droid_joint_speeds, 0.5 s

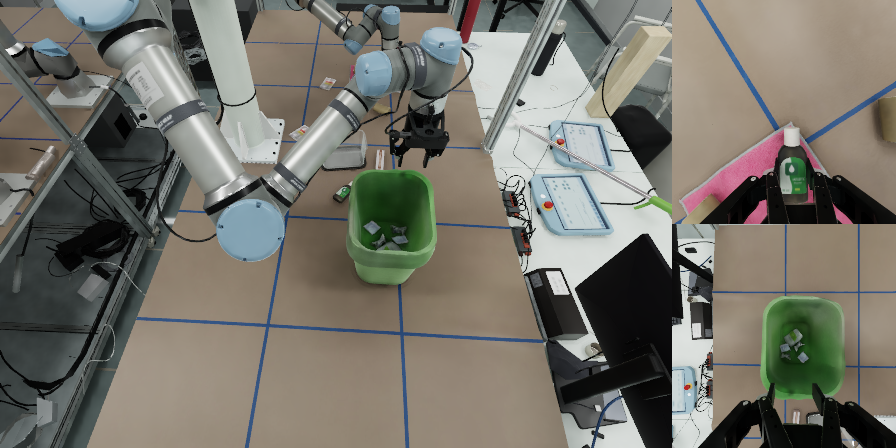R joints 77 -59 109 -127 132 108, 584 -480 374, 0 -1 -100, -100 1 0, 61. L joints -52 -114 -78 -118 -122 -21, 593 397 30, 9 -6 -99, -54 -84 0, 40. Camera 425 -1125 1021, -4 57 -82, 100 5 -1

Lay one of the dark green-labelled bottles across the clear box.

[0.00, 0.00, 0.00, 0.00, 0.00, 0.00, 0.31, -0.05, 0.02, -0.12, 0.13, -0.03, 0.04, 0.68]
